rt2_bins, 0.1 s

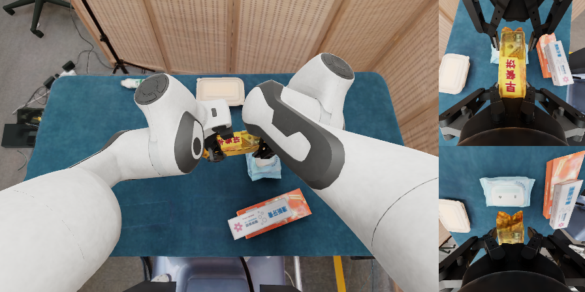R 513 -101 197, -6 34 -94, -98 -18 0, 72. L 498 -3 197, 6 -34 -94, -98 -19 1, 50. Camera 242 -20 848, 36 3 -93, 3 -100 -2

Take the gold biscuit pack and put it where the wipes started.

0 129 128 128 128 127 128 162 127 128 128 128 128 127 224
